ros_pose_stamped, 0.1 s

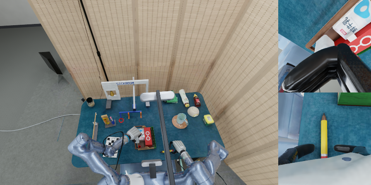R 241 -191 54, -4 57 -82, 100 8 0, 34, tips -7 93 119, -23 119 144, -25 79 89, -39 79 74, -58 82 68. L 313 96 152, -24 -23 -94, 71 -71 0, 30, tips 3 95 122, 24 120 144, 24 77 86, 39 75 74, 56 75 66. Camera -57 62 1249, 62 -1 -79, -5 -100 -3
right_pose: {position: {x: 0.2409, y: -0.1909, z: 0.0535}, orientation: {x: -0.648, y: -0.700, z: -0.206, w: 0.219}}
right_gripper: {position: 0.0344}
right_thumb: {thumb_x: -0.0070, thumb_y: 0.0934, thumb_z: 0.1192}
right_index: {index_x: -0.0227, index_y: 0.1194, index_z: 0.1445}
right_middle: {middle_x: -0.0247, middle_y: 0.0790, middle_z: 0.0886}
right_ring: {ring_x: -0.0391, ring_y: 0.0793, ring_z: 0.0738}
right_little: {little_x: -0.0575, little_y: 0.0822, little_z: 0.0679}
left_pose: {position: {x: 0.3134, y: 0.0956, z: 0.1521}, orientation: {x: 0.910, y: 0.377, z: -0.158, w: 0.063}}
left_gripper: {position: 0.0304}
left_thumb: {thumb_x: 0.0034, thumb_y: 0.0951, thumb_z: 0.1216}
left_index: {index_x: 0.0238, index_y: 0.1203, index_z: 0.1443}
left_middle: {middle_x: 0.0241, middle_y: 0.0773, middle_z: 0.0863}
left_ring: {ring_x: 0.0395, ring_y: 0.0749, ring_z: 0.0743}
left_little: {little_x: 0.0563, little_y: 0.0754, little_z: 0.0658}

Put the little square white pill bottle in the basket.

right_pose: {position: {x: 0.2410, y: -0.1910, z: 0.0535}, orientation: {x: -0.648, y: -0.700, z: -0.205, w: 0.219}}
right_gripper: {position: 0.0317}
right_thumb: {thumb_x: -0.0070, thumb_y: 0.0934, thumb_z: 0.1193}
right_index: {index_x: -0.0227, index_y: 0.1195, index_z: 0.1445}
left_pose: {position: {x: 0.3150, y: 0.0853, z: 0.1461}, orientation: {x: 0.906, y: 0.386, z: -0.160, w: 0.068}}
left_gripper: {position: 0.0144}
left_thumb: {thumb_x: 0.0034, thumb_y: 0.0950, thumb_z: 0.1218}
left_index: {index_x: 0.0238, index_y: 0.1202, index_z: 0.1443}
